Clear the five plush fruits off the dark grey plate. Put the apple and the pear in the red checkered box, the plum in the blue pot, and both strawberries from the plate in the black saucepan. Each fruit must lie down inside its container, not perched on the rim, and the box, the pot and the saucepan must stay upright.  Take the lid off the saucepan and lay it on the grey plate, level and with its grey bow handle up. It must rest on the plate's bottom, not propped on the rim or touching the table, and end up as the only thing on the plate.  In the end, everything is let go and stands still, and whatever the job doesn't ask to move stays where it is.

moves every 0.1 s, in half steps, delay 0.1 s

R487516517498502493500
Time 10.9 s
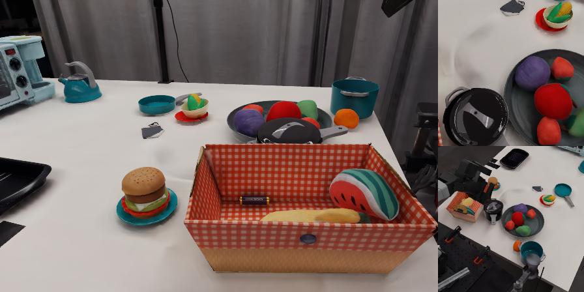C529 R564511367433568529540501591074

R475532533495506486500
R464554549491508479500
R464576557488510474500
R469582556488510474500
R474580553488508474500
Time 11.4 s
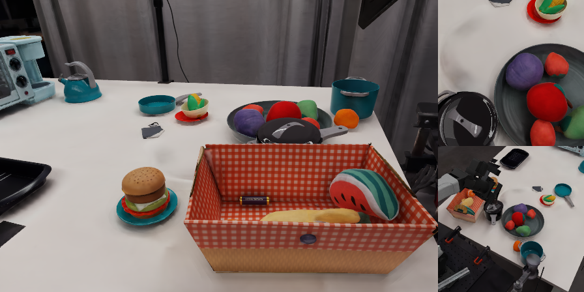C529 R558518375442576529545500589074

R474576553490508477500
R478576552489508479500
R485584550488506476500
R490588547488506476500
R493586544488506476500
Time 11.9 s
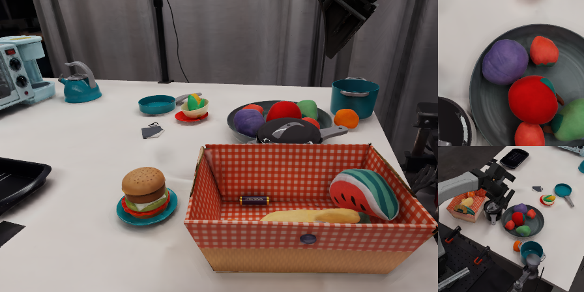C529 R552531386453584528551500586074

R499568529491504481500
R504560524492502483500
R508554519491502485500
R505554520491502485500
R508556519491502485500
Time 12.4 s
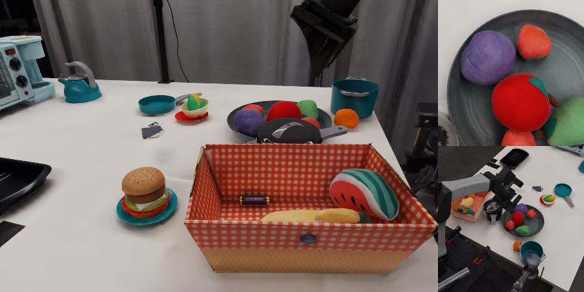C529 R551538391459587526553500585074

R509552513491500485500
R510546511491500485500
R508542510493500488500
R511544507493500488500
R513546506491500485500
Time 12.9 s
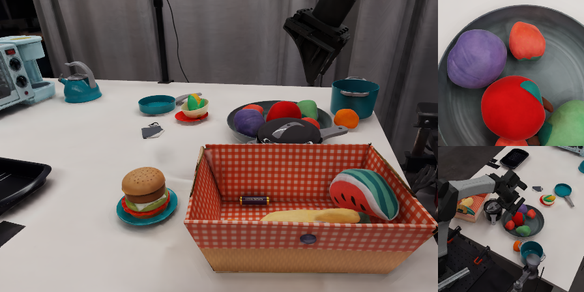C529 R550543394462589525555500584074

R513546506491500485500
R514540504493500488500
R517536498493500488500
R518532496493498488500
R518532496493498488500
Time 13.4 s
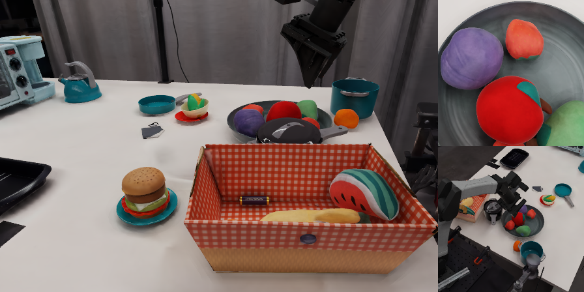C529 R550545395463589525555500583074

R518532496493498488500
R516532496492500490500
R516528496494500490500
R514518493494500492500
R512510493495498495500
R508506494
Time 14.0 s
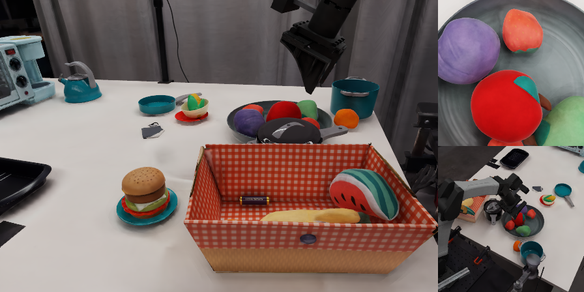C529 R551548395466591523555499583074

R505504495
R501504496
R499502496
hold
hold
hold
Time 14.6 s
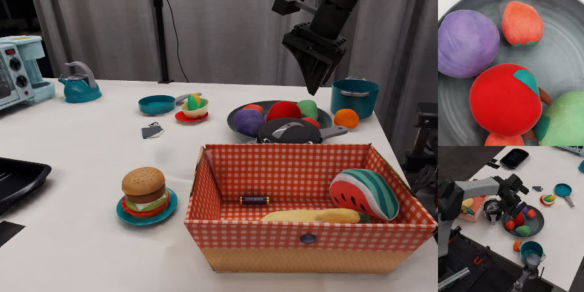C529 R552548395467592522555499584074

R485508509501500502500
R471514517
R448524532505500505500
R433526542508502510500
R443512535510502511500
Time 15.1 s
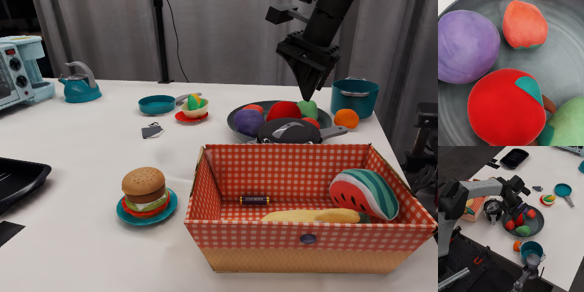C529 R549554397469593520555500584074

R446512533510502515500
R446512531512502516500
R449506530512502516500
R454512527510502515500
R458510524510502515500
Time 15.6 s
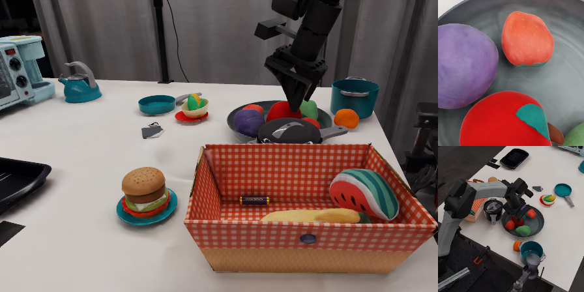C529 R545560399469593521555500584074

R461510523510502515500
R464504519509500513500
R469508515508500510500
R474510514508502510500
R472512513508502510500
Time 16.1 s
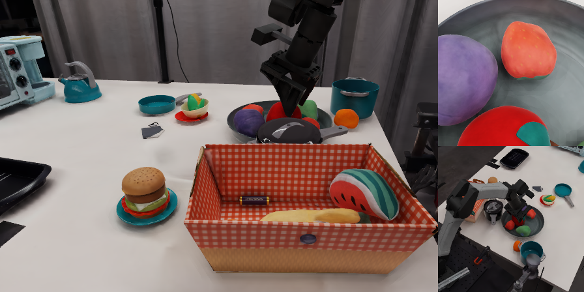C529 R543563401467592522555500584074

R474512514508502510500
R477518510506502508500
R481518509505502505500
R481514508505502505500
R483508508505502505500
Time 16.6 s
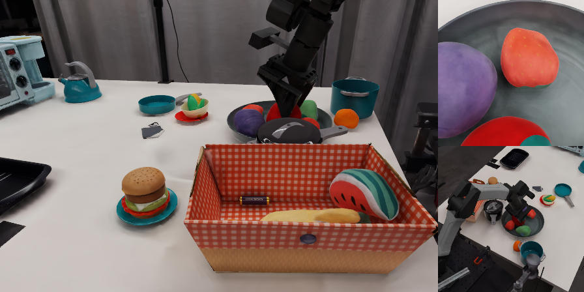C529 R541565402466591523555500584074

R481500508506500508500
R481498508506502508500
R481498508506502508500
R481498508506502508500
R486500507505502505500
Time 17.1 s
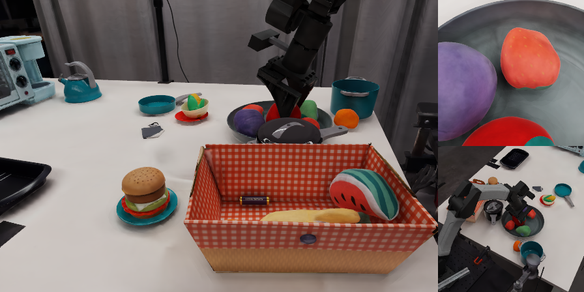C529 R540566402465591523555500584074

R492500506
R499502504
hold
R504504499
R502504499
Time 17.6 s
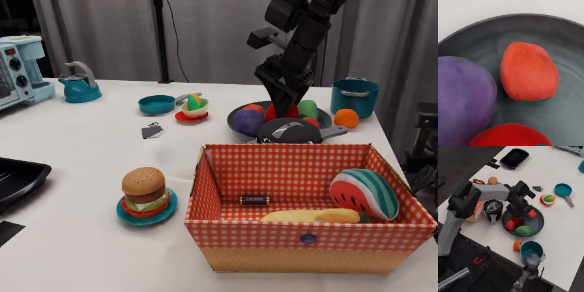C529 R539565404462589525555500583074

hold
hold
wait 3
R502500501500500500460
R502500501500500500460
R502498501500500500460
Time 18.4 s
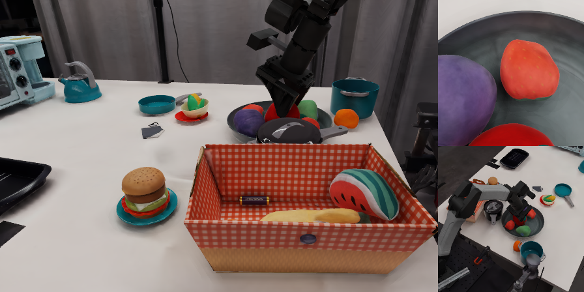C529 R539566403463589525555500583063

R502498501500500500460
R502498501500500500460
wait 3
R500484500
R498470499
R496446499
R494422500
R481394487502496501490
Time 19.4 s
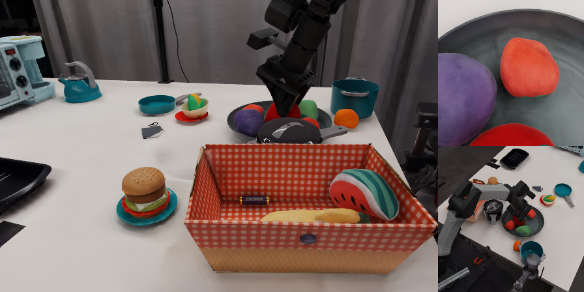C529 R539565403464590524555500583063

R472378472501494502490
R461380436502488501490
R455386405501484498490
R462404395499482496490
R469420399497484495490
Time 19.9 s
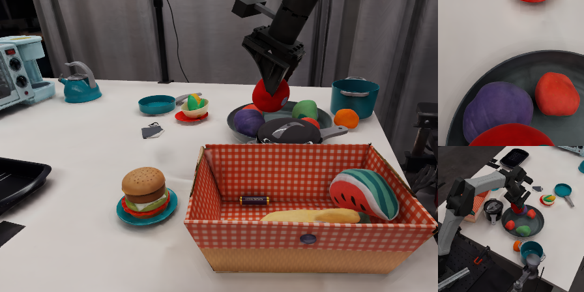C529 R529548396460589523549500587063

R482438412497488495490
R498458446498494493490
R498468446500496494490
R493470440500494494490
R485470426501490496490
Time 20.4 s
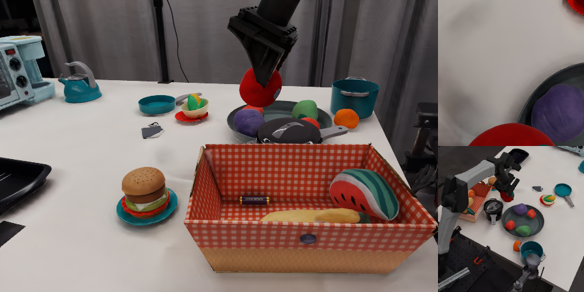C529 R523539380459589519541500591062

R484474436501492498490
R485480430499490496490
R487482432499492496490
R485482426501490496490
R493484447501494496490
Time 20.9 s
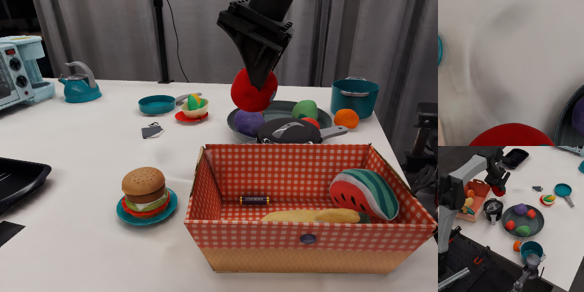C529 R518536367457589515533500594062

R492488436499492496490
R492492430499490496490
R490494421501490496490
R494494438501492496490
R495500434501492498490
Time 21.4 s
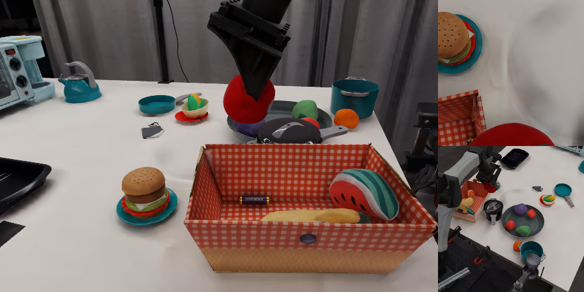C529 R515536352457589512526499597062

R493506434501492498490
R491512425501490498490
R493512447502494499490
R490532446501492498490
R488548451502494501490
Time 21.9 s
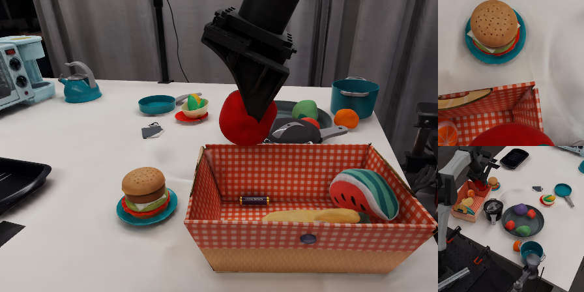C529 R514537339457590509518499598062

R485550461
R484550475
R475538485500498508490
R472536495501500511490
R473536499501500511490
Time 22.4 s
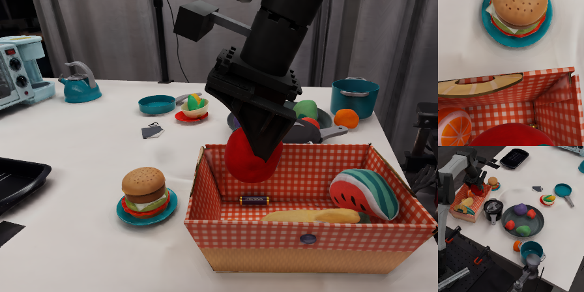C529 R515548333461592508515498599062

R475538502500500508490
R477540502500500508490
R477540502500500508490
R479538501500500506490
R479530501500500506490
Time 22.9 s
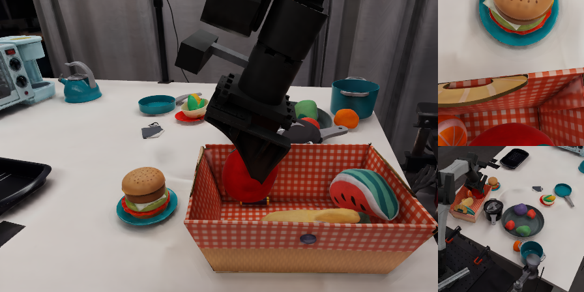C529 R514556333460591508515498599062

R480518499500500508490
R484514500500500506490
R484512500500500506490
R483514502500500506490
R485518500
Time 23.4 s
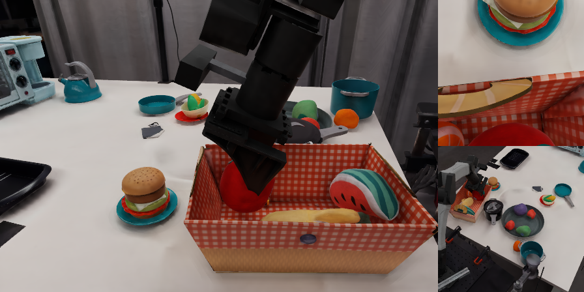C529 R513560333458591508515499599062

R487522501
R487520501
R487512501
R489506501
R490502499
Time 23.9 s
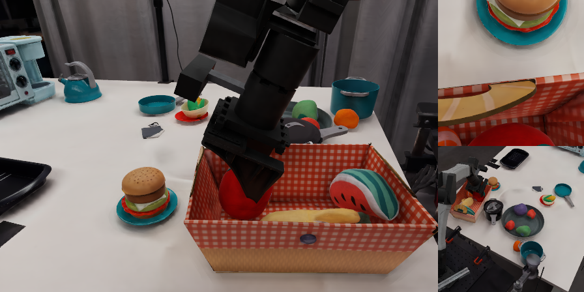C529 R512563333459591508515499599062

R490502499
R490500499
R491500502
R491500502
R494502500
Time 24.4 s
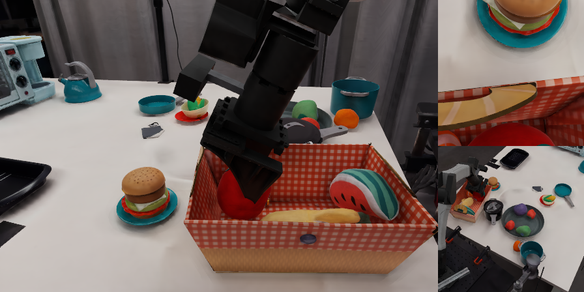C529 R512563333457590508515499599062

hold
hold
hold
hold
hold
R500498500500500500514
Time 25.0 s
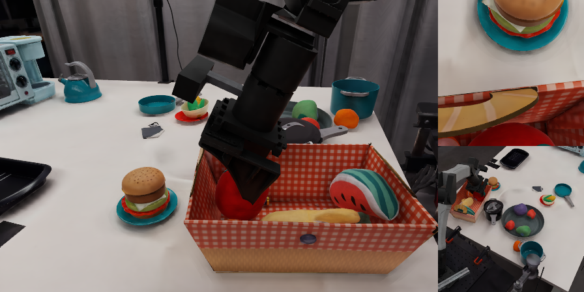C529 R511564333457590508515499599062

R500498500500500500513
R500498500500500500513
hold
hold
hold
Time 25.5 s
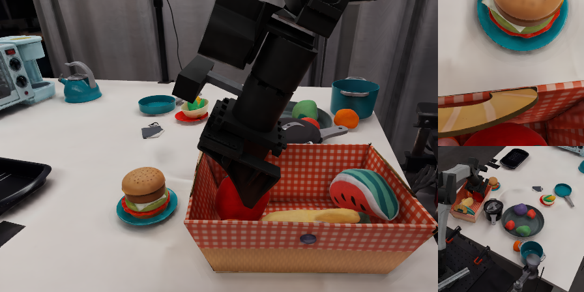C529 R511564333457590508515499599075

hold
R500482500
R500468500
R500444500500504500500
R504426501501508498500
R513426512501522496500
R526434519502538492500
R539450533501548488500
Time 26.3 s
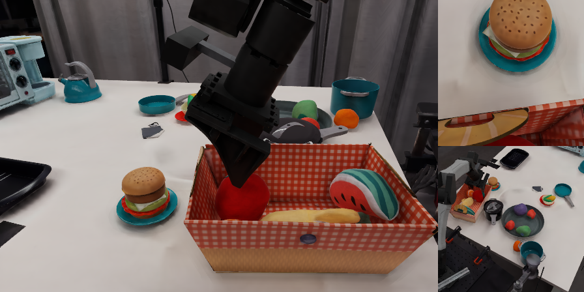C529 R508555333454588511520499598075

R545454543502554486500
R550462555500556485500
R554468570500558485500
R561480582500560484500
R564482587500560484500
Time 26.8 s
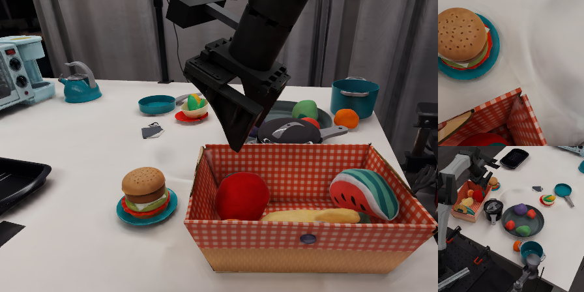C529 R512546343462589526552497586075

R564482585500558485500
R563482583500558485500
R552488555499542487500
R552490555501540490500
R557496558499542487500
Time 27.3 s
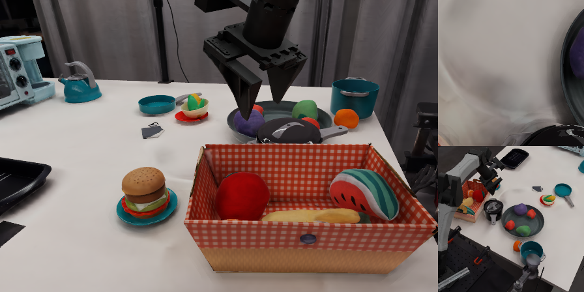C529 R518543359475590536575494565075

R552498547499534489500
R559498559499538489500
R561500566501542490500
R557500552499536489500
R562504554499538487500
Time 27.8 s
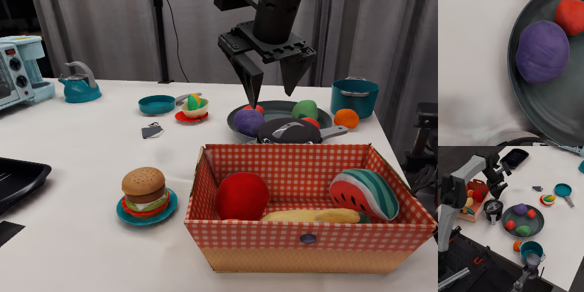C529 R524544371486590541588492547075

R566508557499542487500
R559510544499534489500
R565520550499538487500
R571526554499540487500
R559518543501536490500
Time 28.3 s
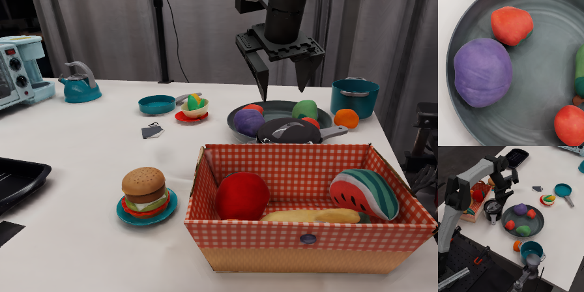C529 R532547382499590544596489526075

R560522547503538490500
R557522544504536493500
R556528540502534492500
R549526536503532495500
R533518531504528499500
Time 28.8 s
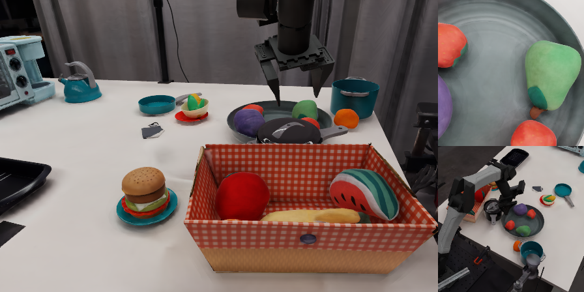C529 R541552390511589544598484507075

R524516525504522499500
R517514521504518501500
R516514519504516501500
R516516517504514501500
R514516516504512501500
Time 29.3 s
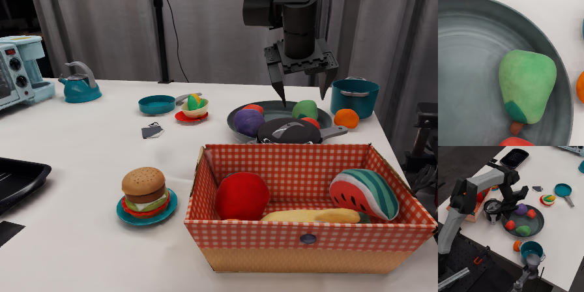C529 R545555394517588545598483496075

R512514516504512501500
R510510515504512501500
R509506513502510501500
R508506510502508501500
R507506506
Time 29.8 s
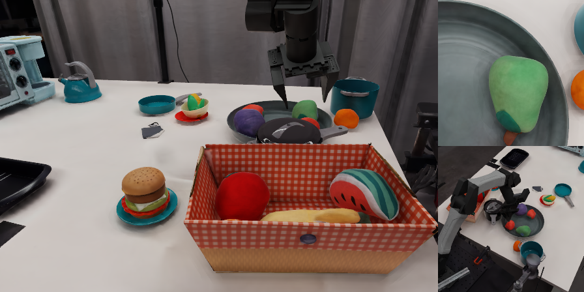C529 R546557396520587545598483491075

R507506506
R505506503
R505506503
R505506503
R505506503
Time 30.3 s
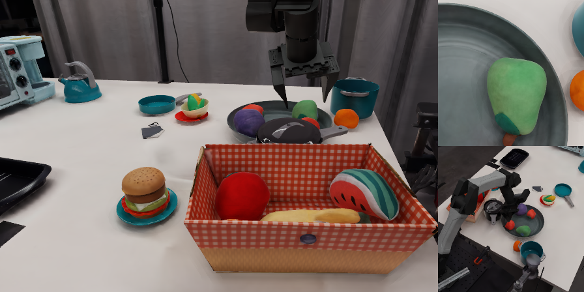C529 R546557397520587545598483489075

R504504501
hold
hold
hold
hold
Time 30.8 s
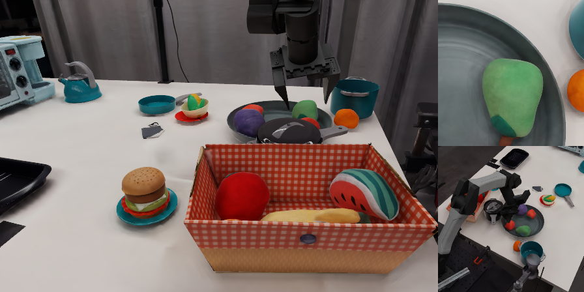C529 R547558397521587545598483488075

R500500516502502501500
R503502534
R506504562506506502500
R507500583509508504500
R508502589513506506500
R504504580513504506500
R498504553510500503500
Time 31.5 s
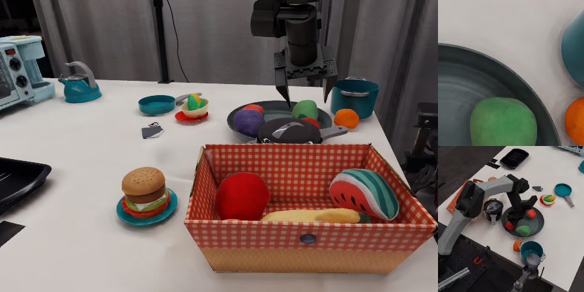C529 R552562410525585546596484479075

R493514533506496502500
R492516523504494501500
R493518519504494501500
R496514514
R503520511
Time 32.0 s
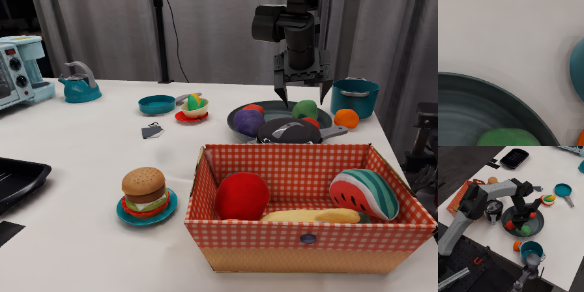C529 R551565415524584549597485478075

R506520508497496495500
R507522506497496495500
R507520506497496495500
R504518507
R505516505
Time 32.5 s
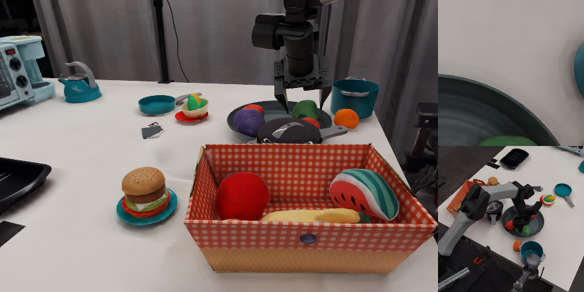C529 R552569416525584548596484478075

R505514503
R503510503
R501504502
hold
hold
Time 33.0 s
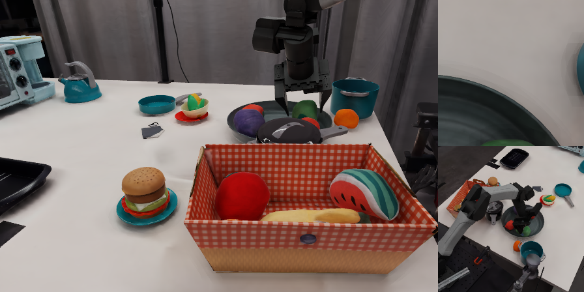C529 R552570416525584548596484478075

hold
R501502502499498498460
R501500502499498498460
R499500502498500499460
R498496501498500499460
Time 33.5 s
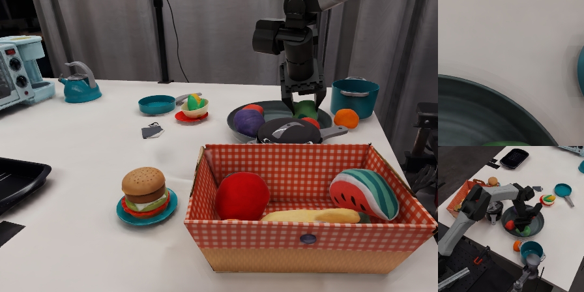C529 R552571416525584548596483480047

R498496499500500500460
R501496498498500499460
R503498495
R503498495
R503498495
R503498495
R503498495
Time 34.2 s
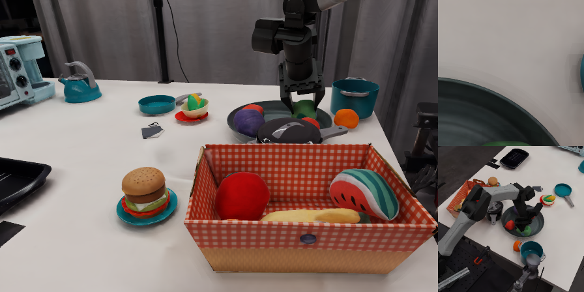C529 R552571417525584548596483480046

R501498496
hold
hold
hold
hold
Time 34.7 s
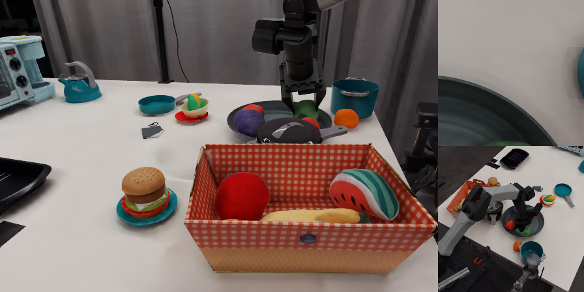C529 R553571416526584548596482480046

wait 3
R498484499
R498468499
R497442497
R495420495501498502490
R485398471501490504490
R475382448501482504490
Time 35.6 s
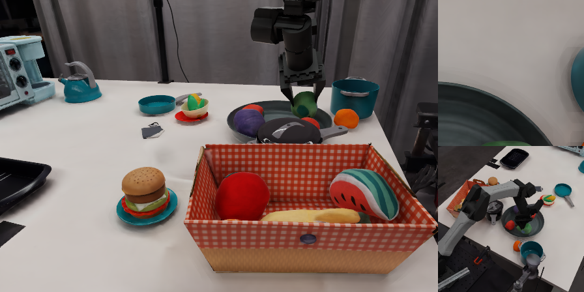C529 R552563417525584548596482480046

R461372419500470506490
R442362400503462511490
R455390420503470511490
R465410431503472511490
R475430438502474509490
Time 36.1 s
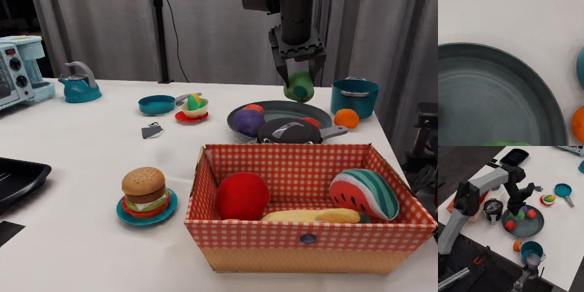C529 R542547401513585552599485499046

R478434436500472508490
R487444449500478506490
R480446435500474508490
R481446425500472508490
R477444415502468509490
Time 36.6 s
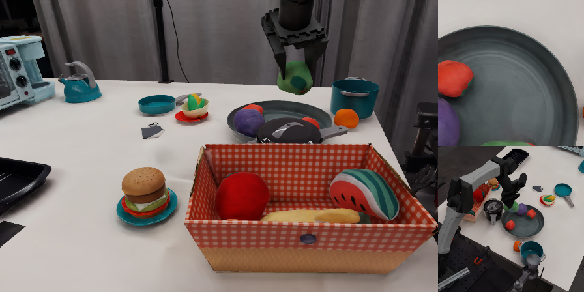C529 R539541393506585552598486512046

R478450436501476511490
R476450436503474513490
R479452432503472513490
R476452425502468515490
R468450419503464519490
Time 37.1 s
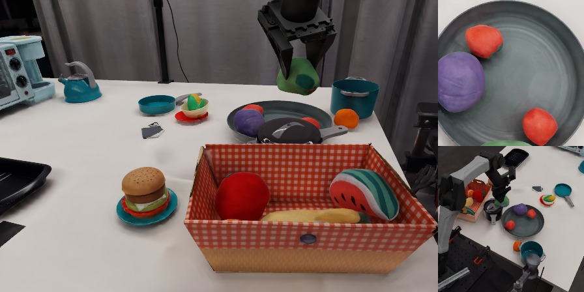C529 R537536378497586551594486530046

R462450409503462521490
R464454418503464521490
R468460419503464521490
R470464418500462523490
R474468427501466521490
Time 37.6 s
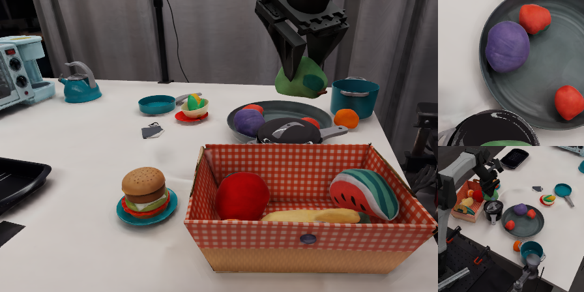C529 R534533361482586548585489551046

R471470422500464523490
R470474418500460525490
R473478429500466523490
R472486424500462525490
R471492422499460527490
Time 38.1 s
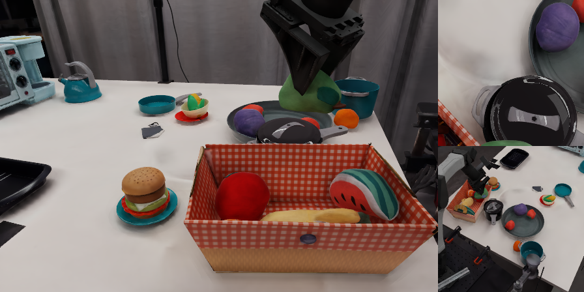C529 R532534347469586541572493569046

R477492438500468525490
R472498443498468524490
R468508448497468526490
R472522455497470526490
R475528460498472524490
